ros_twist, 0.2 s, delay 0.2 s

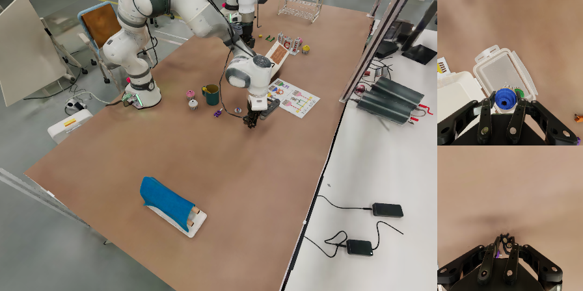R 620 -447 38, -1 -1 -100, -22 -98 1, 34. L 348 34 102, 9 -4 -99, -87 48 -10, 53. Camera 861 -1148 858, -32 50 -81, 86 50 -3

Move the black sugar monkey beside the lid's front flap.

right_twist: {linear: {x: 0.000, y: 0.000, z: 0.000}, angular: {x: 0.00, y: 0.00, z: 0.00}}
right_gripper: {position: 0.034}
left_twist: {linear: {x: 0.000, y: -0.003, z: -0.002}, angular: {x: 0.00, y: 0.00, z: 0.00}}
left_gripper: {position: 0.052}
